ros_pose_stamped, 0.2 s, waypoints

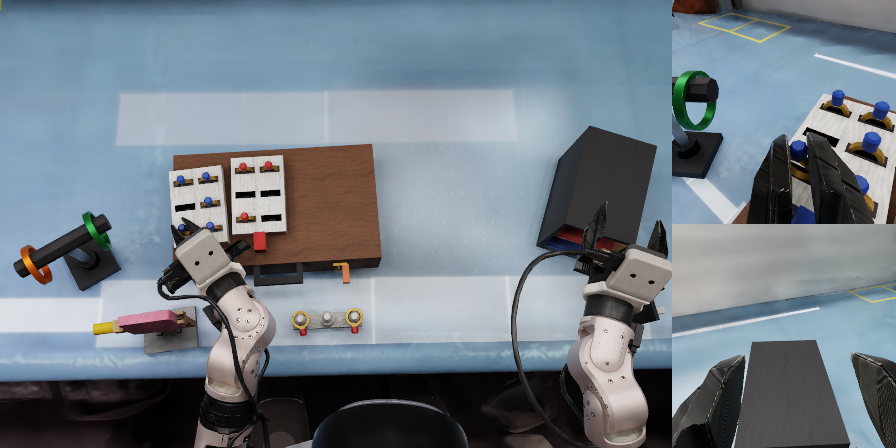R 302 -314 215, 93 -37 -9, -37 -93 1, 60. L 320 237 116, 76 58 -29, 61 -79 1, 10. Camera 98 33 940, 27 0 -96, 0 -100 0
right_pose: {position: {x: 0.3017, y: -0.3137, z: 0.2153}, orientation: {x: 0.725, y: -0.135, z: 0.662, w: 0.129}}
right_gripper: {position: 0.0598}
left_pose: {position: {x: 0.3202, y: 0.2369, z: 0.1159}, orientation: {x: -0.758, y: -0.262, z: -0.566, w: 0.190}}
left_gripper: {position: 0.0102}

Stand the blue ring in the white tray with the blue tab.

right_pose: {position: {x: 0.3016, y: -0.3139, z: 0.2154}, orientation: {x: 0.725, y: -0.135, z: 0.662, w: 0.130}}
right_gripper: {position: 0.0601}
left_pose: {position: {x: 0.3203, y: 0.2370, z: 0.1094}, orientation: {x: -0.760, y: -0.260, z: -0.565, w: 0.187}}
left_gripper: {position: 0.0037}
